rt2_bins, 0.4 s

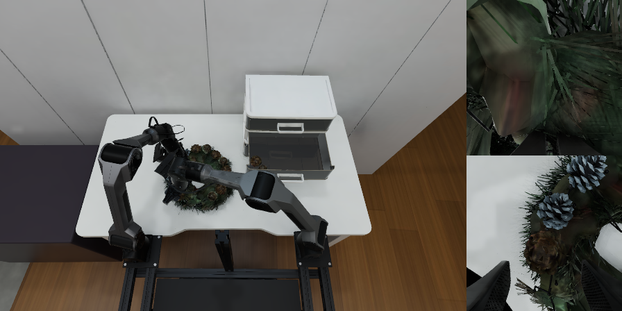R 185 163 129, 7 18 -98, 84 -54 -4, 56. L 318 153 51, -22 -33 -92, 96 10 -27, 1. Camera -184 -22 1040, 49 -2 -87, -2 -100 1

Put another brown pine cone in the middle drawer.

0 129 131 106 125 129 128 107 128 128 128 128 128 128 247
